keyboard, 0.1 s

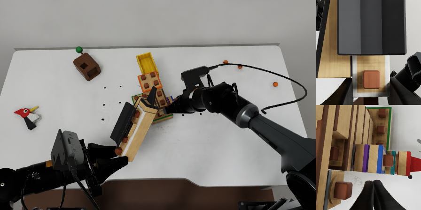R 55 688 343, -39 84 37, 88 22 43, 0. L -94 531 132, 89 33 33, 46 -49 -74, 31. Camera 850, -1 90 44, 100 1 0

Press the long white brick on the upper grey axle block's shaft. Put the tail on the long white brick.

L> f2 w3 k3 q1 l1 x31
